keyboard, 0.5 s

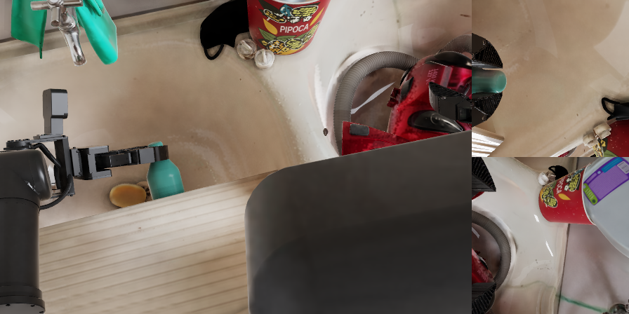R 327 611 411, -41 57 71, 87 1 50, 105. L -149 832 379, 79 50 36, 61 -72 -34, 30. Camera 751, 0 91 41, 100 0 0

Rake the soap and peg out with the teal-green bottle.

L> d2 f11 s11 i1 x30
